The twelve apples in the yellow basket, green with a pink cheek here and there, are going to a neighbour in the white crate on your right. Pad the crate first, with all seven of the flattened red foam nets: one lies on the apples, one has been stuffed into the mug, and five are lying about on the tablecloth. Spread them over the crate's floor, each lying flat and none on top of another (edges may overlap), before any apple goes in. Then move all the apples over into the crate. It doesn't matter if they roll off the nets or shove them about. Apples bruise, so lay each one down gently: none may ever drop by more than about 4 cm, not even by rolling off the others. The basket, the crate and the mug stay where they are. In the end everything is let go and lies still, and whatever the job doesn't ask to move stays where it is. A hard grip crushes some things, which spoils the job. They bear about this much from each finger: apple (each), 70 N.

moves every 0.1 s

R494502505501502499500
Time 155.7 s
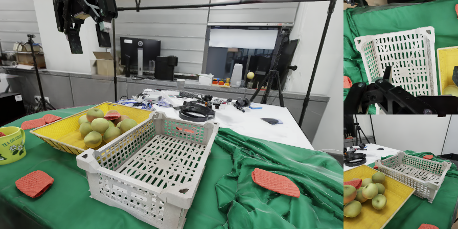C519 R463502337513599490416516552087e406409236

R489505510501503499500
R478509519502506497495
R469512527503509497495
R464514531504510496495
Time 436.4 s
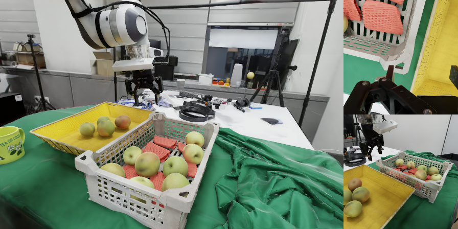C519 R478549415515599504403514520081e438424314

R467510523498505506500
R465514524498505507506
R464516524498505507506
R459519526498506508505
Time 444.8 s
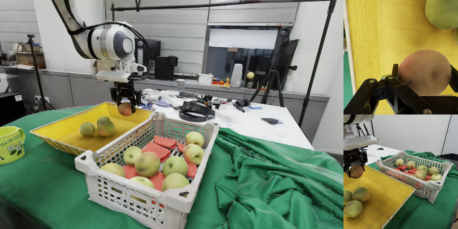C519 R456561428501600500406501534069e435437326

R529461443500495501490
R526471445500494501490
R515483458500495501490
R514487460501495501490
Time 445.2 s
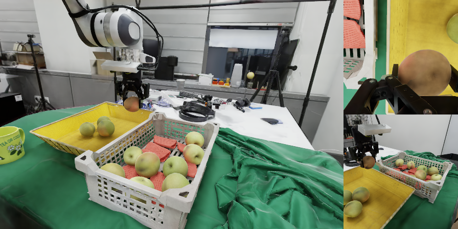C519 R465553415500600498405501531069e438427317

R516490460501495501490
R521490457502495501490
R517491467503496501490
R519492466503496500490
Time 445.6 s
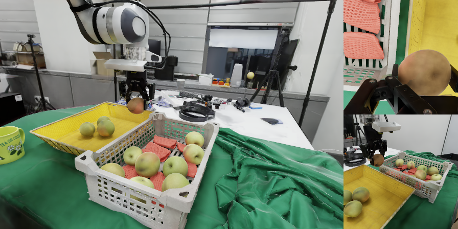C519 R471551406500600496404501529069e439422312

R519493465504496500490
R522495461504495500490
R516495469504496500490
R518497467504496500490
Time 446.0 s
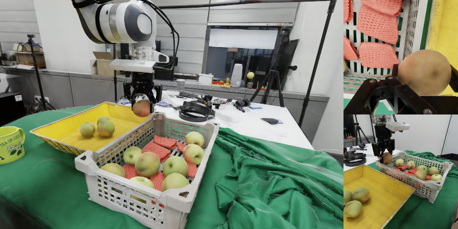C519 R478551397500600497404501528069e441419307

R519498465504496500490
R522500461504495500490
R516499469503496500490
R517502469503496500490
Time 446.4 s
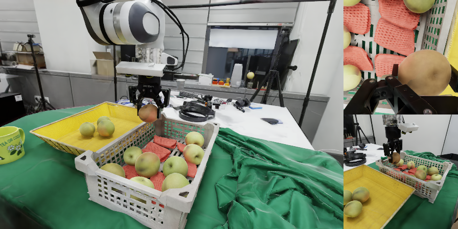C519 R485552387500600496403501526069e442417303

R518505469504496500490
R521508466504495500490
R523514463504495500490
R524517462504495500490
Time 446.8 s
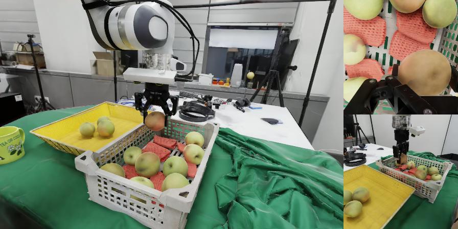C519 R492556378499600496403500524069e445417301

R517514471504495499490
R515518474504495499490
R513521479504495499490
R511522483503495499490
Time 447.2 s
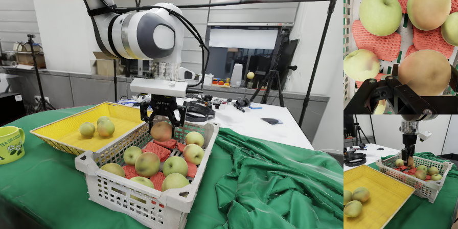C519 R497561370499600497402500521069e448417300

R510524485503496499490
R507524489503496499490
R505521492503497499490
R502518495503497499490
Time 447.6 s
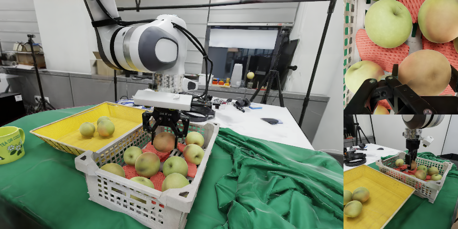C519 R499568365499600497402500520069e450419302

R501515497503497499490
R500513497504497499490
R500511497504498499490
R500510497503498499490
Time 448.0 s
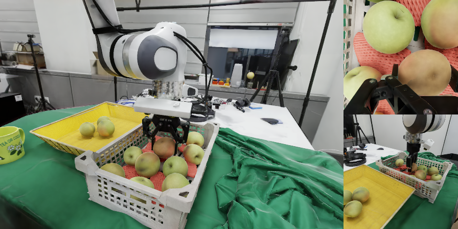C519 R500571364499600497402500520069e452421304

R500509499503498499490
R500510500503498499490
R500509501503498499490
R500507501503498499490
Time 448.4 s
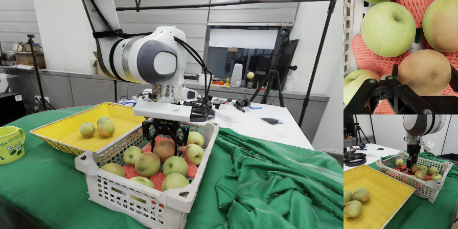C519 R500573364499600497402500520069e452422305

R500505501503498500490
R499503501503498500490
R499503501503497500490
R499503501503497500490
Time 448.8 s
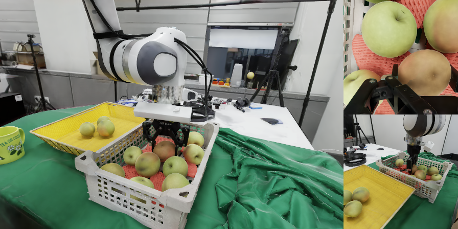C519 R500574364499600498402500519069e453422305

R499502501503498500490
R498501500
R498500500
R498500500
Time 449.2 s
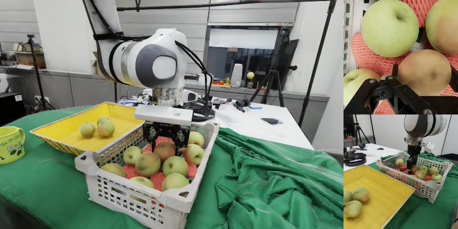C519 R500575364500600500402500518069e454422305

R498499500
R498499500
R498499500
R498499500
R498499499
R498499499
R498499499500500500514
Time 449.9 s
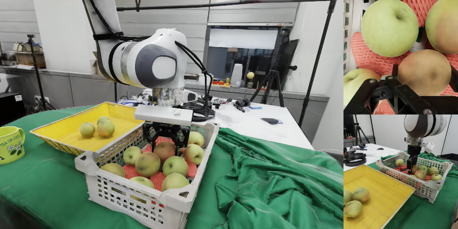C519 R500575364500600500402500518069e454422305

R498499499500500500511
R498499499500500500511
R499499500500500500507
R502498500
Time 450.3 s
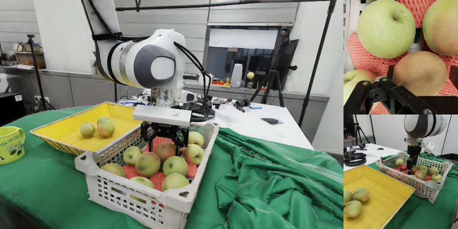C519 R499575364499600500402499518080e454422305

R502498500
R502498500
R502498500
R502499499
R502499499
R502500499
R502487499
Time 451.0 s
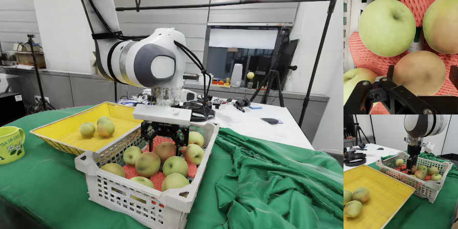C519 R499574365500600500402499518080e453421304

R501473499
R490457508499499500500
R477445516
R466452524498498500500
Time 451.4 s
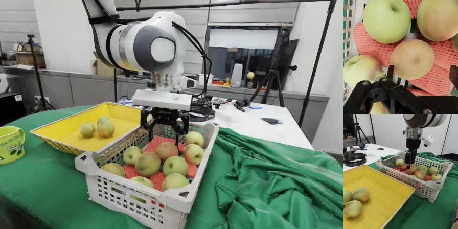C519 R497564368499600502401499517080e449417300

R460464528
R460478528
R471490519497499499500
R474496520497499499500
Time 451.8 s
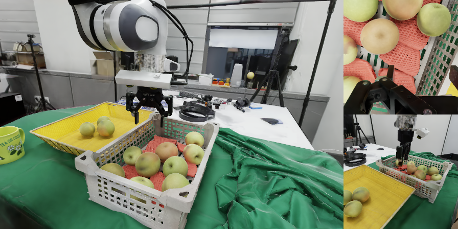C519 R485555377499600503401499515080e442414297

R474498523497499499500
R471497529497500499500
R476497526497500499500
R475499529497500499500
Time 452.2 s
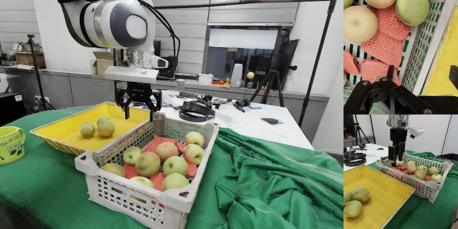C519 R476554383499600503401498514080e440414299

R474502530496500499500
R472504534496500499500
R477507530497500498500
R476508531497499498500
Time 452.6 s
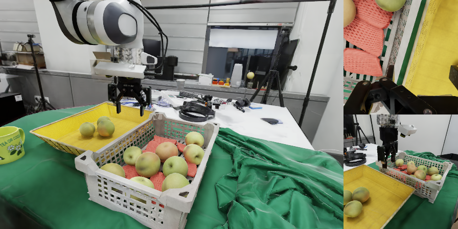C519 R467552391498600503401498513080e437415301

R475509532497499498500
R472509536496500499500
R478508531496500499500
R477509533497500498500
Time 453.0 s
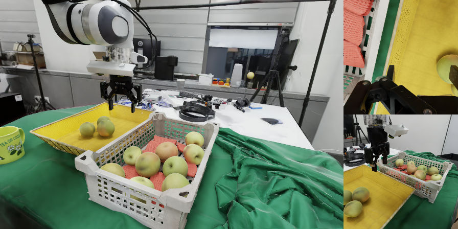C519 R458552399498600502401498511080e436417305

R476509534497500498500
R472510536497500498500
R476510531497500498500
R475512532497500498500
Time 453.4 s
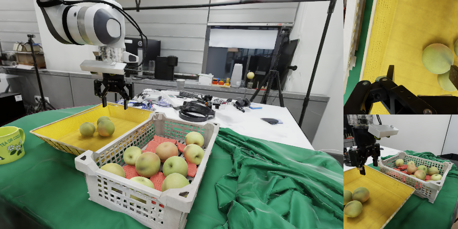C519 R449552407498600503401498510080e434419309

R475513534496500498500
R472514537496500498500
R478514532497500498500
R477519533497500497500
